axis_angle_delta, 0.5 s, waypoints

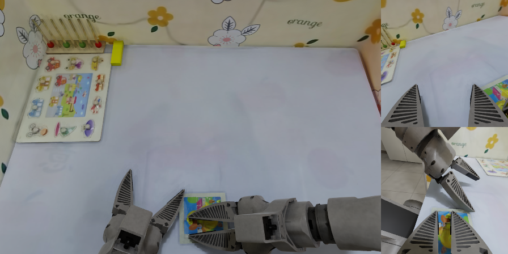R 253 -12 27, -9 76 -64, 98 19 9, 29. L 328 93 28, 81 -6 -59, -19 -97 -17, 119. Base. Camera 227 -5 591, 42 6 -91, 13 -99 0

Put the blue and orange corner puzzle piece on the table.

right position: 0.1 -0.1 -0.4; rotation: 0.28 -0.96 0.02 0.2; gripper: 3.0
left position: -0.3 0.1 -0.6; rotation: 0.41 0.91 -0.05 1.0; gripper: 11.9
base: 0.0 0.0 0.0
